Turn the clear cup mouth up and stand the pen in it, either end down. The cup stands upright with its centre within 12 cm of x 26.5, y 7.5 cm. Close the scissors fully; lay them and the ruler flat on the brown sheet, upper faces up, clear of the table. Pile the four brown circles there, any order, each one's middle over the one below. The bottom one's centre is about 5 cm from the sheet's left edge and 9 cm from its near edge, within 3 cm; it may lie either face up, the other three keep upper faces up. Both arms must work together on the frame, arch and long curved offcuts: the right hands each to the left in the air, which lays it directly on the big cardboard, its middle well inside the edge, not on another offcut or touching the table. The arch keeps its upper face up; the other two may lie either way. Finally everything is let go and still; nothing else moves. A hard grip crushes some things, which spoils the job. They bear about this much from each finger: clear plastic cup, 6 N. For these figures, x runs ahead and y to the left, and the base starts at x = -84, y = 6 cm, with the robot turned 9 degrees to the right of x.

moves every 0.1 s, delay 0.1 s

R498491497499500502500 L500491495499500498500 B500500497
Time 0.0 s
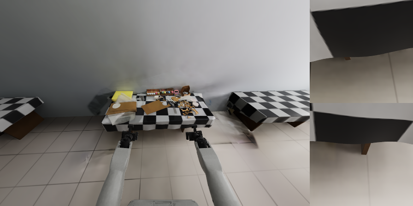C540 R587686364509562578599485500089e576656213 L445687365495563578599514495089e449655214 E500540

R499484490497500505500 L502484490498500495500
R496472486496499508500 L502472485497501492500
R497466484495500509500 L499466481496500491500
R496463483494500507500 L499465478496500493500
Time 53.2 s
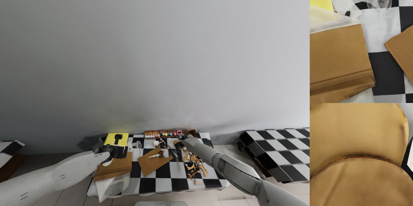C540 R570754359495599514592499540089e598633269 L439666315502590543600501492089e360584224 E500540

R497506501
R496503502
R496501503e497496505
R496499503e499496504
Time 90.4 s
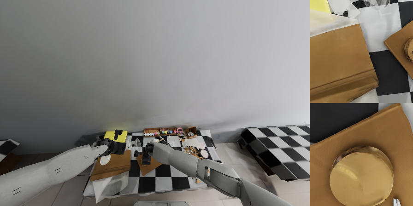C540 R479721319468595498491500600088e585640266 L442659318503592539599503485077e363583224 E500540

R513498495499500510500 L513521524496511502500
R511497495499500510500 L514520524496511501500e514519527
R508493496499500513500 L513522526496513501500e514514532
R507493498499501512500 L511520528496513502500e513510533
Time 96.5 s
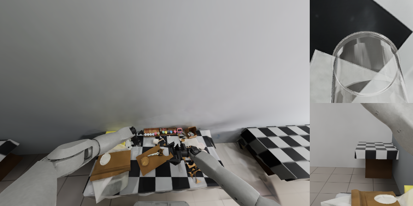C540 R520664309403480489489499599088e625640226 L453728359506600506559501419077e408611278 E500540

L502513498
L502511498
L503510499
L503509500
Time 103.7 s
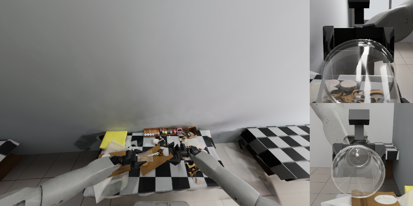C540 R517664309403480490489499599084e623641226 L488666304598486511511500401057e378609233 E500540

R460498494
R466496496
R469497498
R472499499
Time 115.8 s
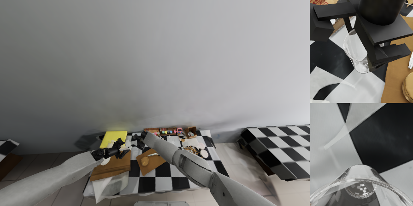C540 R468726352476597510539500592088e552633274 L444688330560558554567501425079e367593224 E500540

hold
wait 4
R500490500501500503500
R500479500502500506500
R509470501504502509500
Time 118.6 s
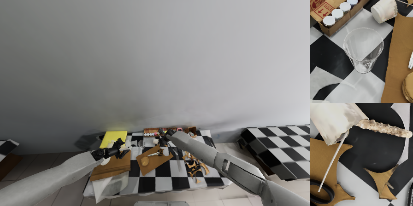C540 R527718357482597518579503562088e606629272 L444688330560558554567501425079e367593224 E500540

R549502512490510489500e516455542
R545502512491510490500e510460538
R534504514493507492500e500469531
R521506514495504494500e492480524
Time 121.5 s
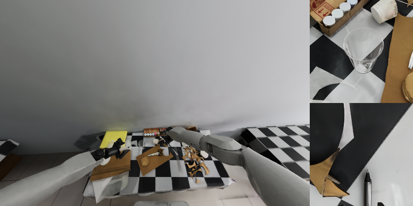C540 R537735362500600500584500555023e591618291 L444688330560558554567501425079e367593224 E500540

R504517500e487513492
R502512498e492512492
R501512495
R500512495
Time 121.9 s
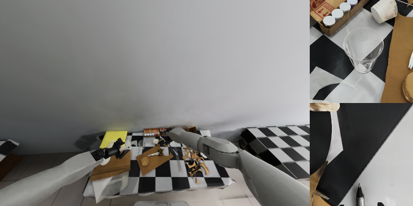C540 R539739362501600501584499554023e587620289 L444688330560558554567501425079e367593224 E500540

R499510499
R500509500
R501510500
R501510499
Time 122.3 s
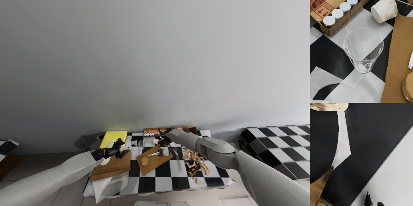C540 R539742362500600500584499554023e585622289 L444688330560558554567501425079e367593224 E500540

R501507499e494508494
R500504498e498507495
R501504496
R503504497
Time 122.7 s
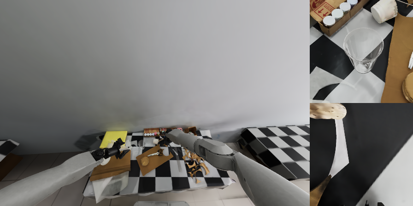C540 R538743362501600501584499554023e583623287 L444688330560558554567501425079e367593224 E500540

R502503499
R502502499
R502502499
R501502499
R500502499
hold
R500501500499500500495
R500502500499500500495
R502502500500500500490
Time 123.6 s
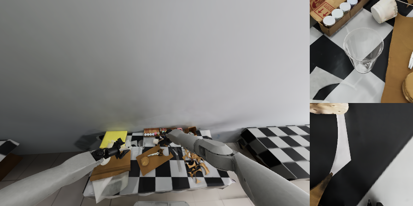C540 R538743362500600500584500554019e583623287 L444688330560558554567501425079e367593224 E500540

R502501500500500500491
R502501501500500500492
R502501501501500500495
R502501501501500500495
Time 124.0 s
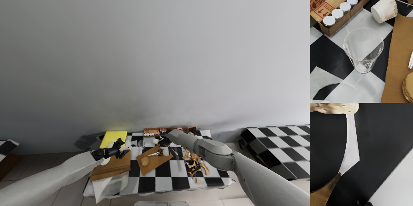C540 R537743361500600499584501554008e582623287 L444688330560558554567501425079e367593224 E500540

R503502501500500500495
R500502500500500500495
R499501500500500500495
R499501500500500500505
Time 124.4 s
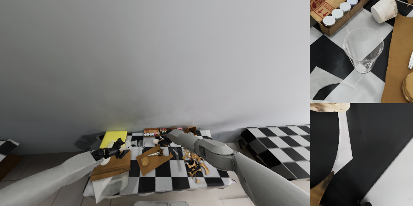C540 R538743361500600500584500554007e583623287 L444688330560558554567501425079e367593224 E500540

R498501500
R498501500
hold
hold
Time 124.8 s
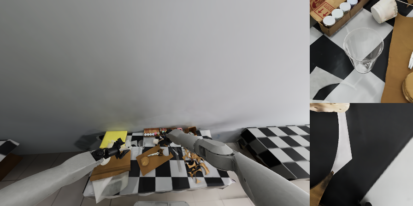C540 R538743361500600500584501554007e585623287 L444688330560558554567501425079e367593224 E500540

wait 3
R500493500503500501500
R500484501506500503500
R499474499509500507500
R504468500512501508500
R503471499513500511500
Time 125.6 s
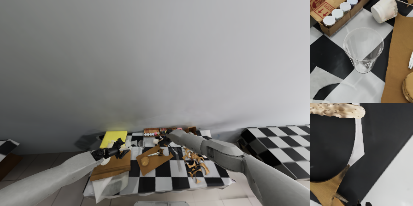C540 R536734363493599513584499555007e597622284 L444688330560558554567501425079e367593224 E500540

R497477497514499513500
R493482497514498513500
R490485496514498512500
R488484497514498513500
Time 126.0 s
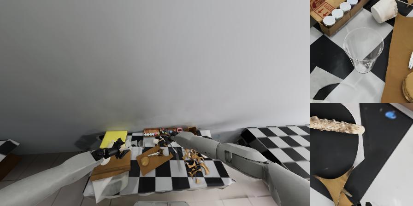C540 R534725363476592532583502556007e613621278 L444688330560558554567501425079e367593224 E500540

R486483497513498513500
R486483498513498513500
R488483499514498513500
R484479497513497514500
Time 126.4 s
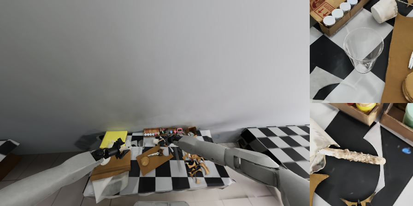C540 R527718363458577548580506560007e620621273 L444688330560558554567501425079e367593224 E500540

R480475496512496514500
R476469497512496515500
R475466499513496515500
R473465498511495513500
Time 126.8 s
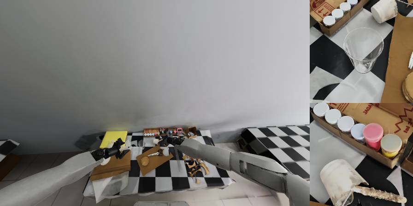C540 R518706362441557558575510565007e623622270 L444688330560558554567501425079e367593224 E500540

R473466497509494512500
R468460498506492509500e499503499
R464454499503491505500e497500504
R462463498503492506500
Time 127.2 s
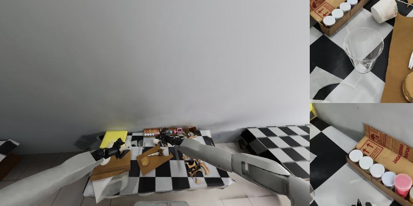C540 R508691361430545556567513573007e623623269 L444688330560558554567501425079e367593224 E500540

R462475495503493508500
R468482498503495508500
R466488498504496511500
R463492499505497515500
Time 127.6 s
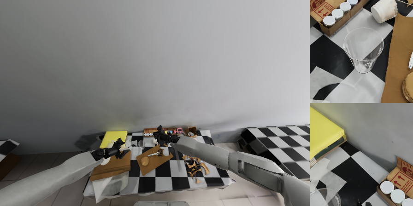C540 R495683360421533552559517579007e618625270 L444688330560558554567501425079e367593224 E500540

R470496499504498511500
R469500494503498510500e474520494
R470500495503497511500e473520493
R474502498503499511500
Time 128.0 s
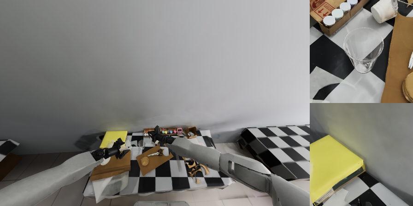C540 R484681361416516551554521582007e609630270 L444688330560558554567501425079e367593224 E500540

R478502495502498508500
R482501496501498506500
R485501499501499506500
R488501502502500505500
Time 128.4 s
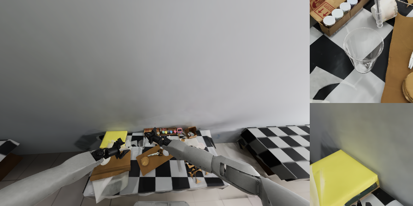C540 R477682359413508549549523584007e602634269 L444688330560558554567501425079e367593224 E500540

R489502499501500504500
R489501498501499504500
R490501498501499504500
R490501500501499504500
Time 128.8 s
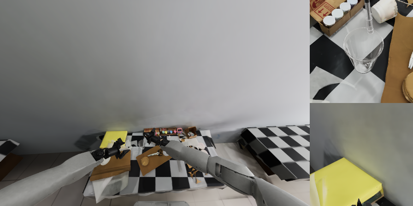C540 R474683359413503549548524584007e597636269 L444688330560558554567501425079e367593224 E500540

R490500500501499504500
R493499500
R495499499
R498499500
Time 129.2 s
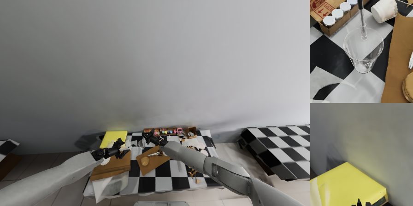C540 R472684359412500548547525585007e594636268 L444688330560558554567501425079e367593224 E500540

hold
R498498500
R498498500
R499498500
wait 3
R496507497
R493513495
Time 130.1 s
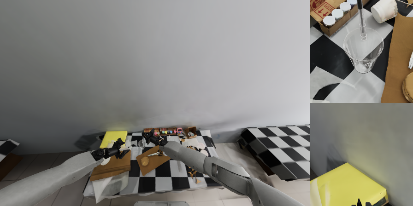C540 R472683359412499548546525585007e593637268 L444688330560558554567501425079e367593224 E500540

R491524493
R493532493
R496536495
R498532496
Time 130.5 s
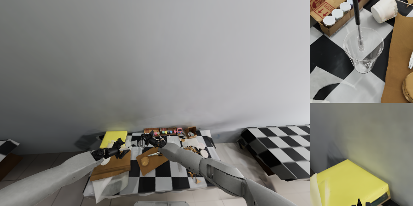C540 R469693357412498548546525585007e587639267 L444688330560558554567501425079e367593224 E500540

R499522499
R499518500
R499516500
R499516500
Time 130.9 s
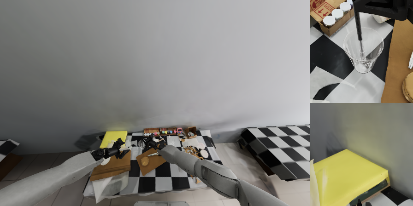C540 R469700357412499548546525585007e581640266 L444688330560558554567501425079e367593224 E500540

R499513499
R500508500e492505495
R500507500e493505495
R500510498
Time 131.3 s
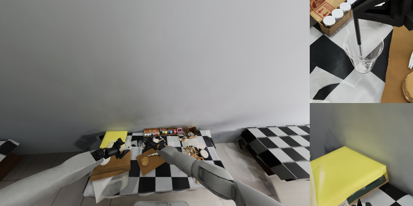C540 R469702358413498549547525585007e577641265 L444688330560558554567501425079e367593224 E500540

R500513497
R499512497
R499509499
R499505499
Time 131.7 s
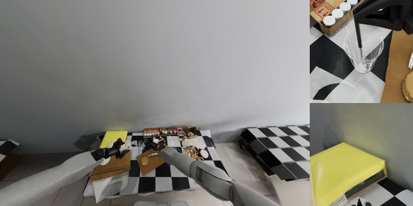C540 R469706357412499548546525585007e574642264 L444688330560558554567501425079e367593224 E500540

R500503499
R501502500
R501502500
R501503500
R501503500
R501502500
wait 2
R500502500500500500540
